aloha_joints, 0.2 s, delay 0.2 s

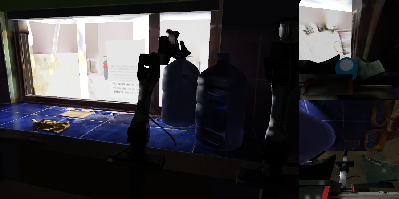R joints -11 85 111 -87 -5 -10, 275 -294 327, 49 -1 -87, 0 -100 1, 87. L joints 2 122 120 21 33 -10, 622 173 445, 81 -52 27, -54 -84 -1, 54. Camera -852 -73 475, 93 30 -22, 31 -95 0
[0.030, 2.127, 2.095, 0.361, 0.577, -0.168, 0.62, -0.184, 1.483, 1.941, -1.521, -0.079, -0.170, 1.00]

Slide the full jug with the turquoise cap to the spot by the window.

[-0.030, 2.168, 2.133, 0.425, 0.514, -0.193, 0.16, -0.184, 1.483, 1.941, -1.521, -0.079, -0.170, 1.00]
